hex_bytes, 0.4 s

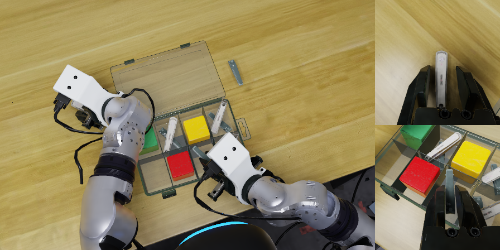R 34 867 193, -59 60 54, 68 0 73, 12. L -197 907 303, -59 74 32, 48 0 88, 32. Camera 918, 0 96 28, 100 0 0

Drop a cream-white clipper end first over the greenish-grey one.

8088008017F7800802B1A7F98047FE80A7FC80BBDC
